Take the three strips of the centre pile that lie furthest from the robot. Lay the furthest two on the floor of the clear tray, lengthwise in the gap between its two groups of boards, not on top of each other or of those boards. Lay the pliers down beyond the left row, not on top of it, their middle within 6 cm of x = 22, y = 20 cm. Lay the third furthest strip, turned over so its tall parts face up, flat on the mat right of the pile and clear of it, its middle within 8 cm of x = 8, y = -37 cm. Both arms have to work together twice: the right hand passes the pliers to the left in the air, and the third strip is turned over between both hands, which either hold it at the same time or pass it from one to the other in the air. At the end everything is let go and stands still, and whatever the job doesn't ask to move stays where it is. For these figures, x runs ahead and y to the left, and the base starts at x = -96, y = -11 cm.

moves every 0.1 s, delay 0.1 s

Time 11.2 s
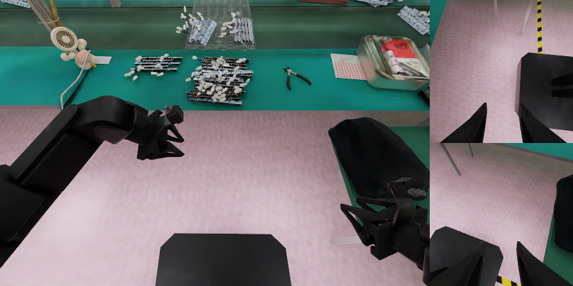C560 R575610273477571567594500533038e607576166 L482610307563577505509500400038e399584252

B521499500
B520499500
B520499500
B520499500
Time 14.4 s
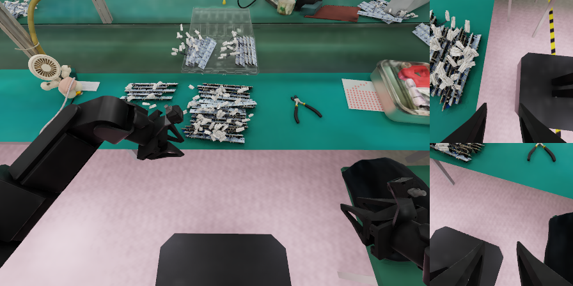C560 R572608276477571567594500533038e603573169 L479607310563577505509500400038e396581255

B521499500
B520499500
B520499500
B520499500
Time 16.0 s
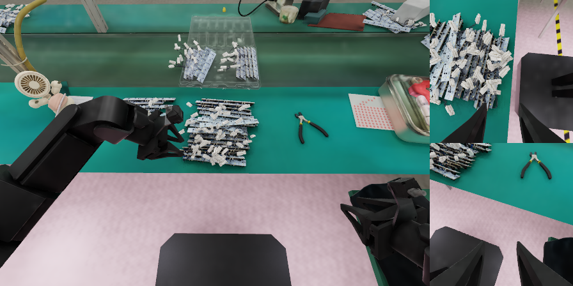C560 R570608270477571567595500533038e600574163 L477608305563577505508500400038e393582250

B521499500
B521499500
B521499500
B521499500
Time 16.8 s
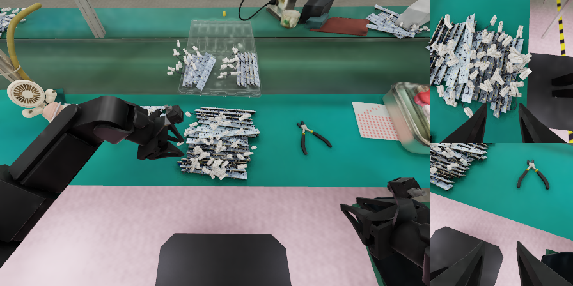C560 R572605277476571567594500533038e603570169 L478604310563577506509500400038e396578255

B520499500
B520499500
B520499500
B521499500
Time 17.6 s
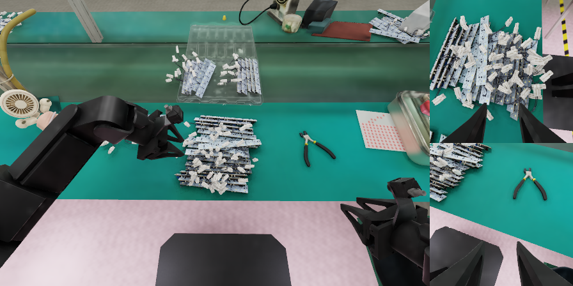C559 R570607276477571567594500533038e601572168 L477606310563577505509500400038e394581254

B521498500
B520498500
B520498500
B520499500
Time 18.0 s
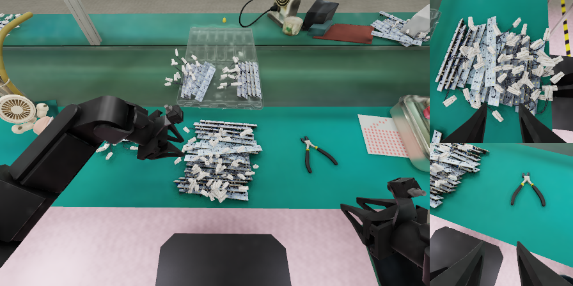C560 R569606274478571567595500531038e598572166 L476606310563577504507500400038e392580256

B521499500
B521499500
B521499500
B521499500
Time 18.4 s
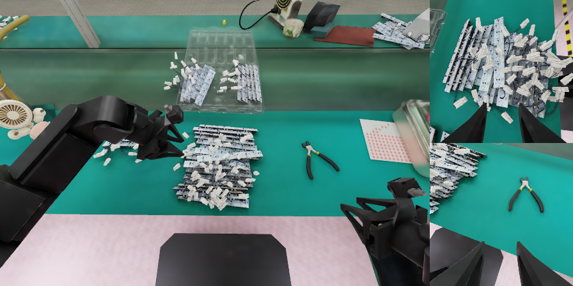C560 R572607277477571567595500532038e603573169 L479606312563577505508500400038e396581257

B521499500
B520499500
B520499500
B520499500
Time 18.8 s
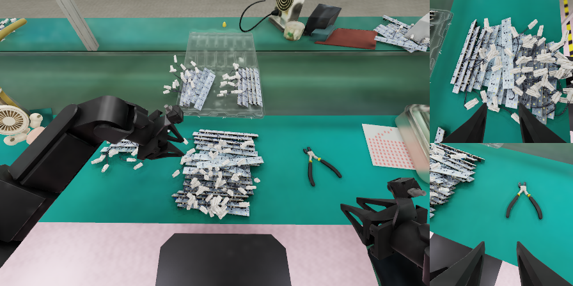C559 R571607277477571567595500532038e602573169 L479607312563577505508500400038e395581257

B521499500
B521499500
B521499500
B521499500
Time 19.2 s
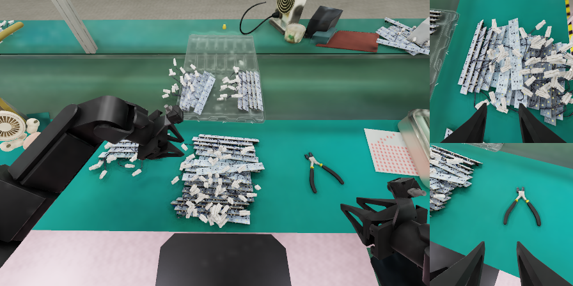C560 R572610269477571567595500532038e602576161 L479610304563577505508500400038e396584250

B521499500
B520499500
B520499500
B520499500
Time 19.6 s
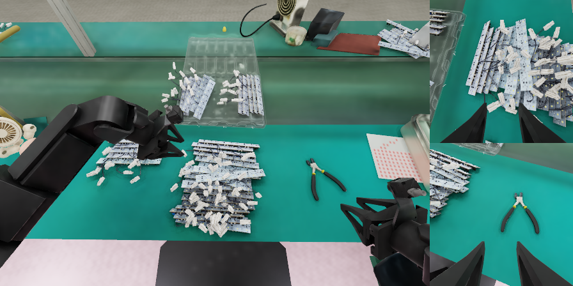C560 R567605274477571567595500532038e598570166 L474604308563577505508500400038e391578254

B521499500
B521499500
B521499500
B521499500
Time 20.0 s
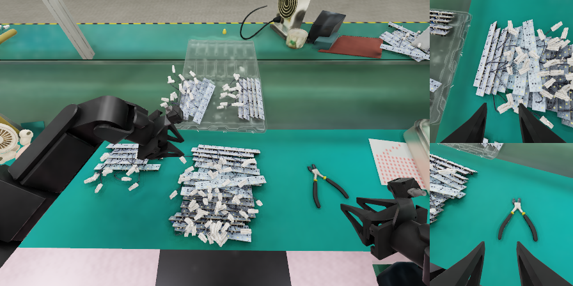C560 R570608277476571567594500534038e602574169 L476608310563577506509500400038e394582254

B521498500
B521498500
B520498500
B520499500
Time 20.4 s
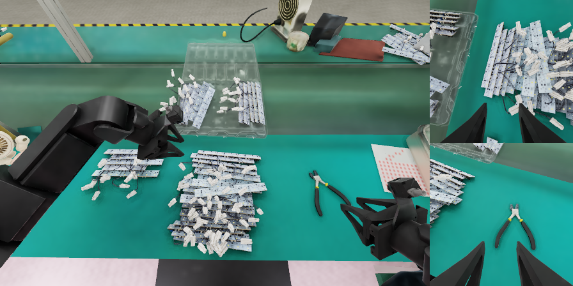C560 R568611278477571567594500533038e599577170 L475611312563577505509500400038e392585257

B520499500
B521499500
B521499500
B521499500
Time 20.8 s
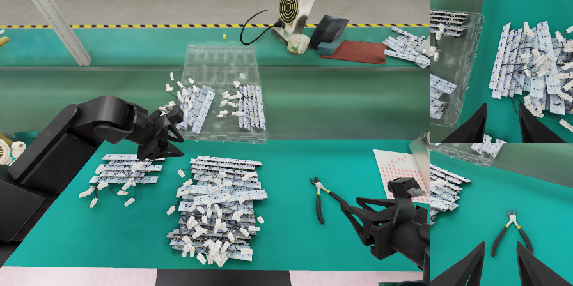C560 R575610273477571567595500532038e605576165 L482610308563577505508500400038e399584253

B521499500
B521499500
B520499500
B520499500
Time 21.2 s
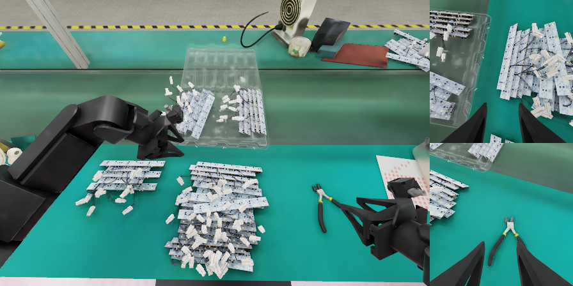C560 R570607274478571567595500532038e600573166 L478606309563577505508500400038e394581254

B520499500
B516499500
B511499500
B506499500
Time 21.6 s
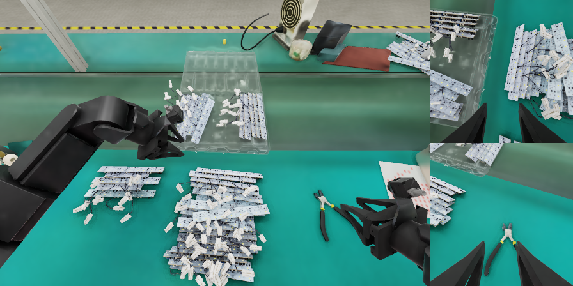C561 R572608276476571567594500534038e604573168 L479607309563577506509500400038e396581253

hold
hold
hold
L509503497499502506500
L519507495499504512500
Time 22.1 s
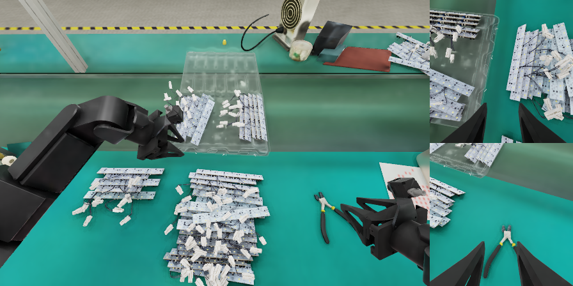C560 R572607274477571567594500533038e602573166 L477609307559581504509499400038e397581256

L538508492499508517500
L552508490499511521500e536497556
L559510487498513523500e544488568
L551511488498514527500
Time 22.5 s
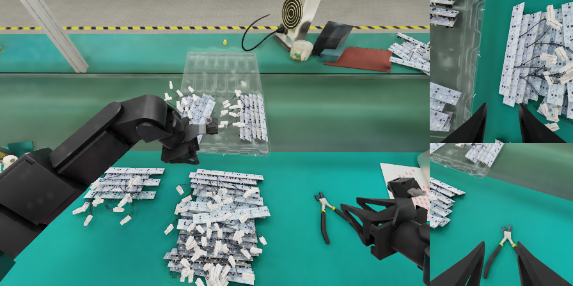C560 R572607274477571567594500533038e602573166 L491615304531595495501495400038e409578272

L550513489497512523500
L541516491498511523500
L525522495499507516500e547466546
L515525496499505509500e532483523
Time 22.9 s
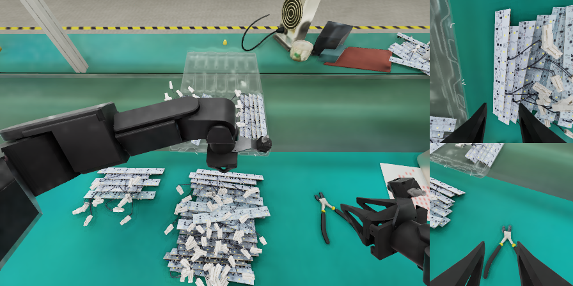C560 R572607274477571567594500533038e602573166 L509620300503600491489492401038e425567295

L503527498499501505500
L500527499
L502516499e508496505
L504508495e507494505
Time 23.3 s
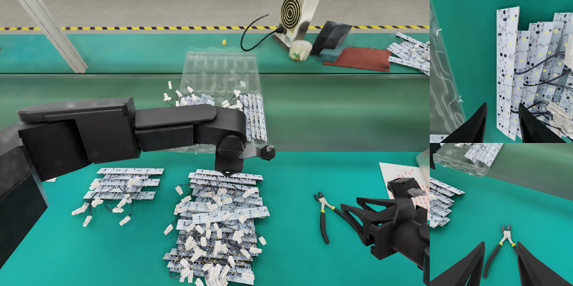C560 R572607274477571567594500533038e602573166 L508630300499600490491490401038e431564300

L504500497
L506495502
L506496501
L506496501
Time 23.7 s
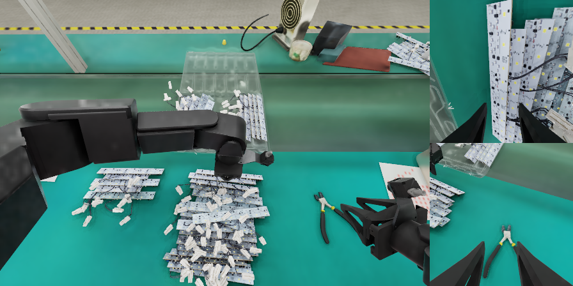C560 R572607274477571567594500533038e602573166 L508630299498599490489490401038e432563300

L504497501
L502498501
hold
hold
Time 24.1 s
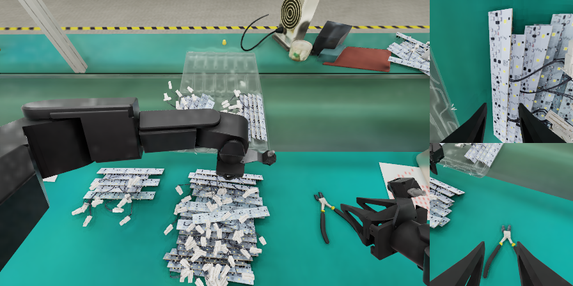C560 R572607274477571567594500533038e602573166 L509630300498599490489490401038e433563301

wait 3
L500502500
L501505501
L500505501e506486509
L499506500e507482511
L496505503
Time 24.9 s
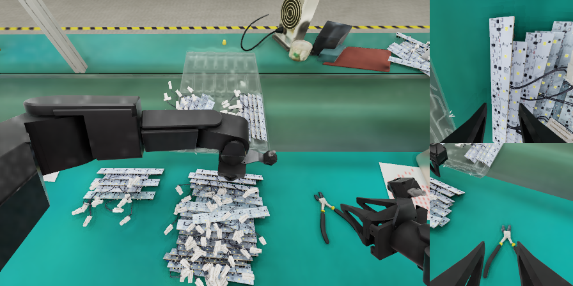C560 R572607274477571567594500533038e602573166 L509631300499599490489490401038e434561302

L499506500
L498506497
L499503497e502494503
L499502497e502494503
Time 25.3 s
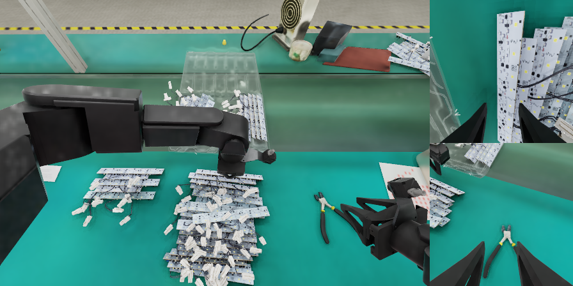C560 R572607274477571567594500533038e602573166 L510633301500599490490490401038e435558304

L498501498
hold
hold
hold
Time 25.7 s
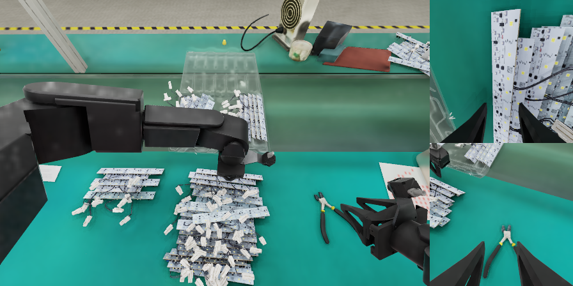C560 R572607274477571567594500533038e602573166 L509633300499599490489490401038e436558304

L500502502499501499500
L499505505499502499500
L498506508
L499506508e507489506
L500504507e508487507
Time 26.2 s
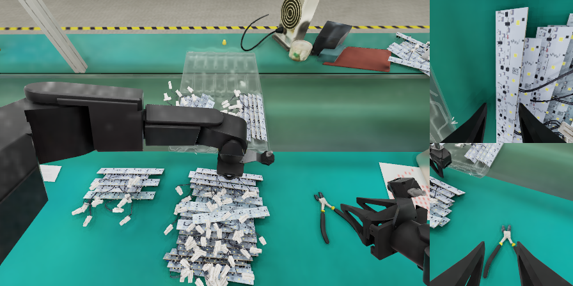C560 R572607274477571567594500533038e602573166 L510635302501599489487489401038e437557305

L498504507
L498505506
L498505505
L499503504
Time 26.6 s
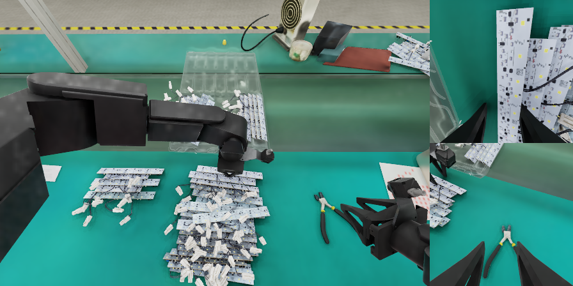C560 R572607274477571567594500533038e603573166 L510636304500599489486489402038e439555306

L498503502
L498503502
L498503502
L497503502
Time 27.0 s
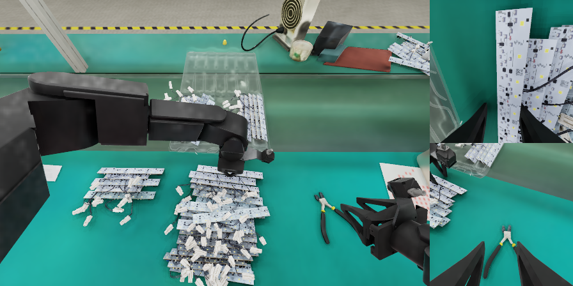C560 R572607274477571567594500533038e602573166 L510636304500599489486489402037e439555306

L497503502
L497503502500499501495
L497503502500499501495
L497503501500499501492
L497503500500500501492
L497502499499500501492
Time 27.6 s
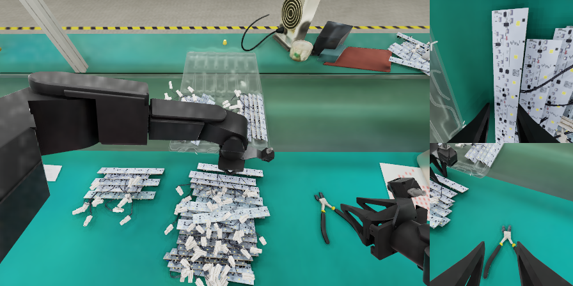C560 R572607274477571567594500533038e602573166 L510636305500599490487490401026e439555306

L497501499499500501492
L498500499500500501492
L498501499500500501495
L498501499499500500495
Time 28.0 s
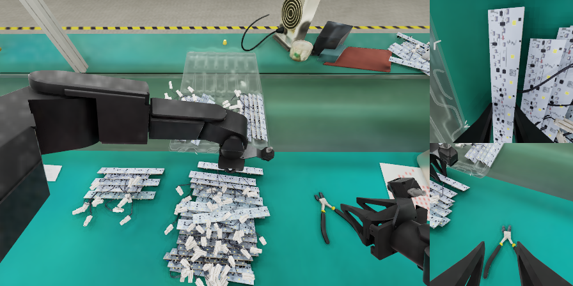C560 R572607274477571567594500533038e602573166 L510636306500599490487490401024e439555307

L498500499500500500506
L498500499
hold
L499500498
L499500498
L499500498
L499500498
L499500498
L499491493
L499481488
L501466488
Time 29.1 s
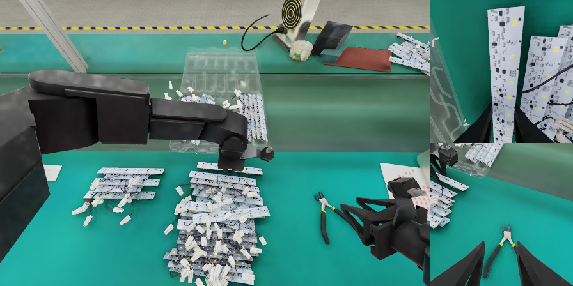C560 R572607274477571567594500533038e602573166 L510635304498599490488490401024e439554307

L502455493
L504457514501490497500e491468509
L507463527502481496500e494470508
L503478538503475499500
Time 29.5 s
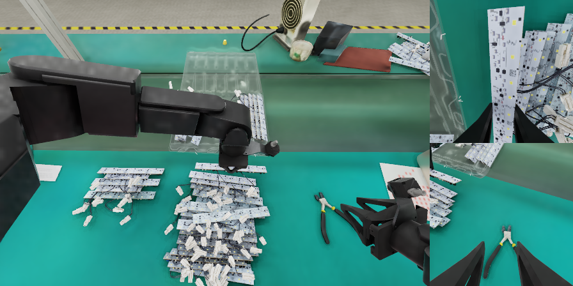C560 R572607274477571567594500533038e602573166 L510622306500599489501489401024e437548308

L502491536500470499500
L502497540500467498500
L503498539500468498500e503499501
L505496538500468498500e507497502
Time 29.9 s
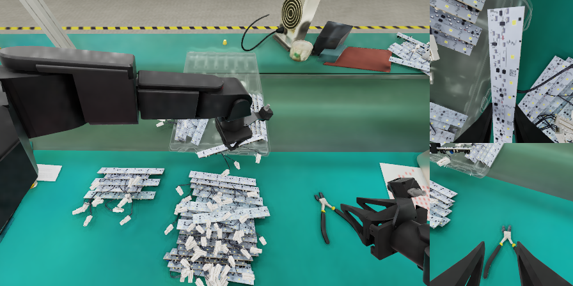C560 R572607274477571567594500533038e602573166 L510621319504599488544488411024e437546309

L504494541502469500500
L510491541501469498500
L511492540501469497500
L509494541501468497500
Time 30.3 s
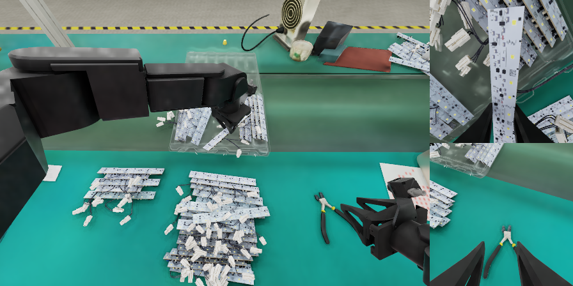C560 R572607274477571567594500533038e602573166 L510621336506600493579492439024e441547310

L509497537500468497500
L508498535500470498500
L508497533500472498500
L507507524500480497500
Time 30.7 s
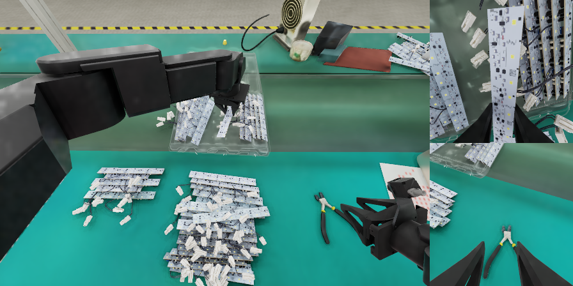C560 R572607274477571567594500533038e602573166 L511621350508600498597492477024e448549310

L506519514499488497500
L503529502498493498500
L503529499498497498500
L505517498
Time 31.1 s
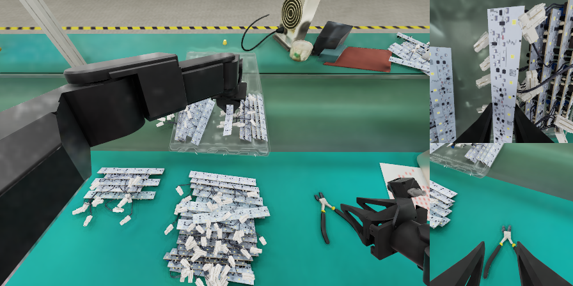C560 R572607274477571567594500533038e602573166 L512631353509600498599491486024e454553309

L504508500
L506503501
L507503500
L507505498
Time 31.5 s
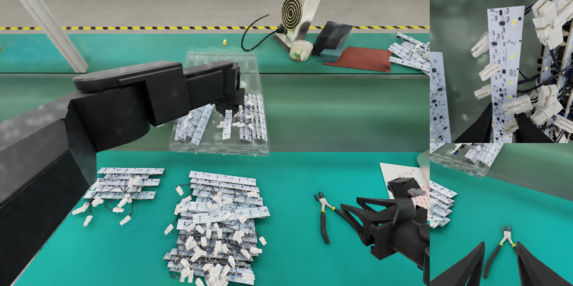C560 R572607274477571567594500533038e602573166 L511634354508600498599492487024e456555308

L507505498
L507502498
L506499499
L506499498
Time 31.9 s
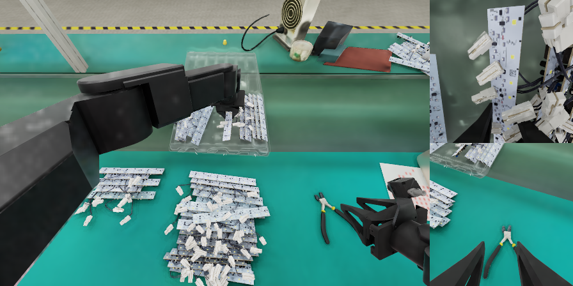C560 R572607274477571567594500533038e602573166 L511636354508600498599491487024e456556308

L506499498
L506499498
L506499498
L505500498
L505500498
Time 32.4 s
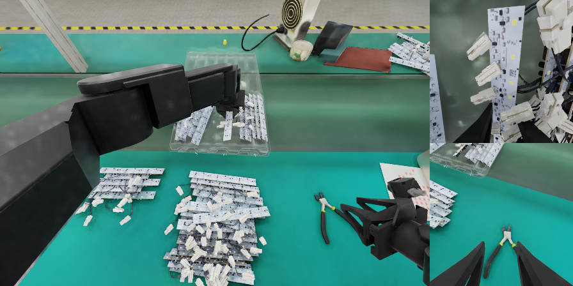C560 R572607274477571567594500533038e602573166 L512636354510600498599490488024e456556308

L504499498
L503500498
L503500498
L503500498
L502500498500500500514
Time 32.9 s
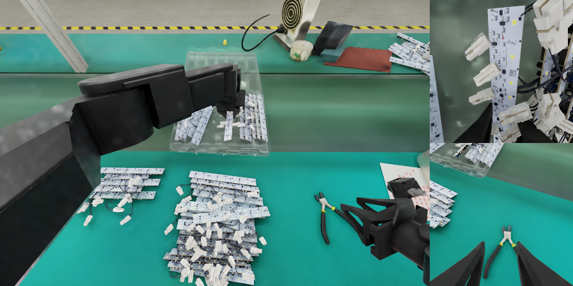C560 R572607274477571567594500533038e602573166 L512635354510599498599490488024e457557307

L502499498500500500508
hold
L496500500
L496500500
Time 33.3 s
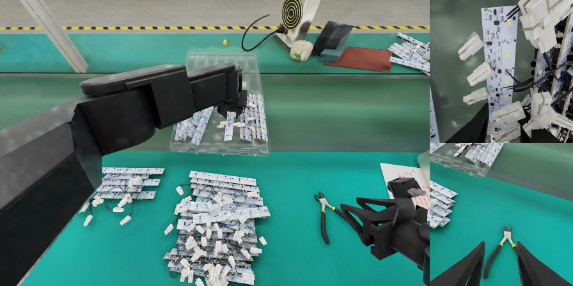C560 R572607274477571567594500533038e602573166 L513635354511599499599489488032e457557307

L496500500
L497500500
L497489500
L498477500
L497459499501505500506
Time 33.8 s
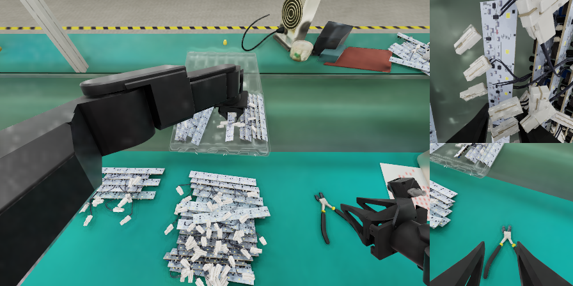C560 R572607274477571567594500533038e602573166 L515634350511599496599489488032e455555308

L493447499502509500506
L491455490505521500500
L491475475505530500500
L488492462503534501500
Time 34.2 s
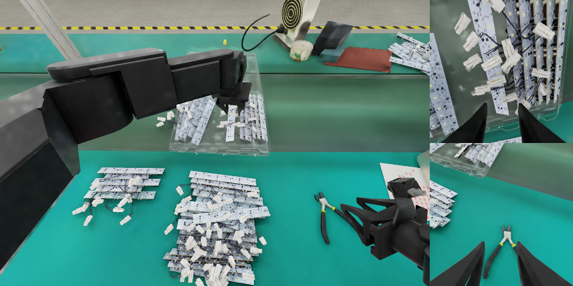C560 R572607274477571567594500533038e602573166 L513621344511599494592487463037e446550309

L488496459502534501500
Re494503499 L488494462502533501500
Re494504499 L488492463503533501500
R501498502 L487491465503533501500
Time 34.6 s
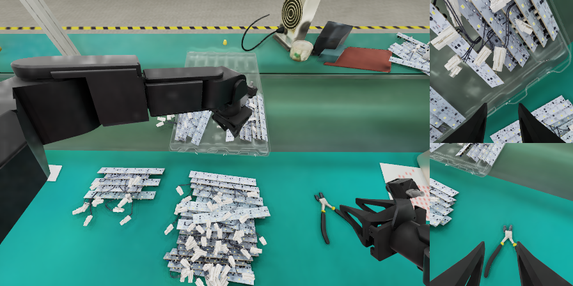C560 R571607273476571566594500533038e602573166 L511622324508599489563486424037e436548308

R501498502 L487489467503533500500
R508506499500497500500 L487490468504532500500
R515515496500495500500 L487492466504532501500e495475505
R525527491497494498500 L487492467503531501500e499474507
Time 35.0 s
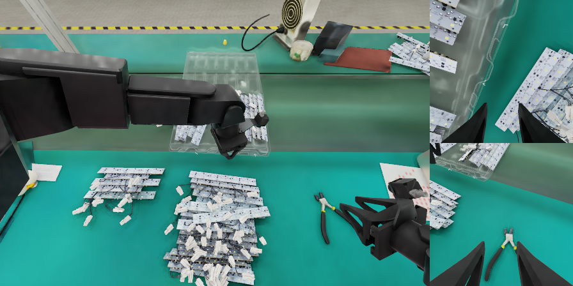C560 R572607275473567569593499537038e603572166 L507622306504599486521485403037e433545308

R528533485495493498500 L488491471504531501500
R528533484495493499500 L491502482503521501500
R529532485495494499500 L491513489502513501500
R526530486495495499500 L494521501503506501500
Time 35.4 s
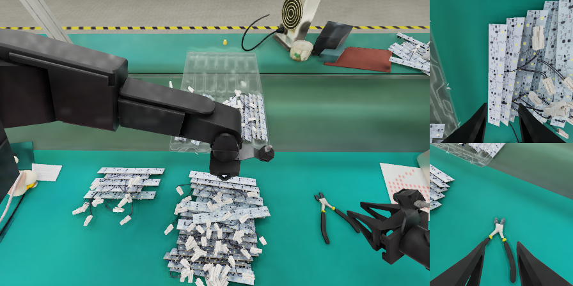C560 R581617272466568565588499547038e611566167 L505622296501599488488488401037e434542309

R525528486496495498500 L495526505
R517519489497497498500 L496518508502499502500
R511511491496500498500 L498505508
R503504493 L499497510
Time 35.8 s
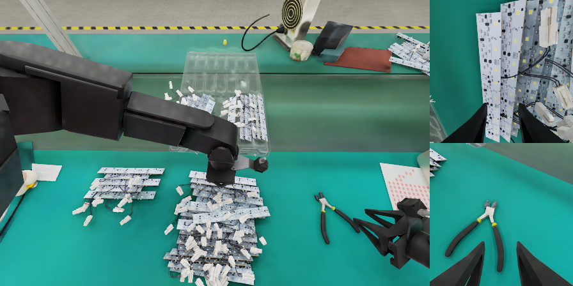C560 R586624270464569562586500550038e615563169 L504630294500599487487487402037e434545309

R501502494 L499497510
R501502494 L499497510
R501502494 L500497510
R501502495 L499498508
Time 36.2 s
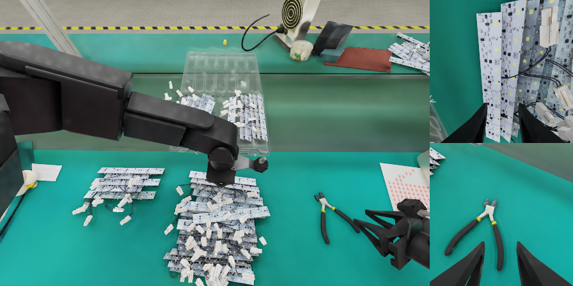C560 R586624269464570562586500551038e615563168 L503630295500599488487488402037e434545309

R502501497 L500498507
L499497506
L500498503
hold
